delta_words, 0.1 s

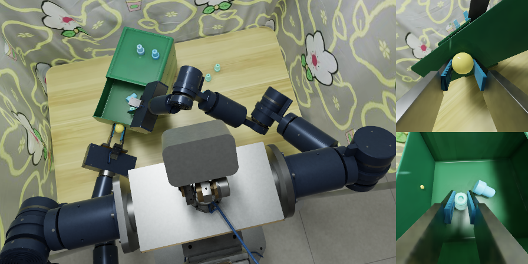R -230 1027 355, -61 77 20, 31 0 95, 18. L -276 1037 284, 12 19 98, 83 52 -20, 31. Camera 1227, 0 97 26, 100 0 0

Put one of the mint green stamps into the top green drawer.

R tipaway 0 open 25 L right 0 tipaway 0 close 31
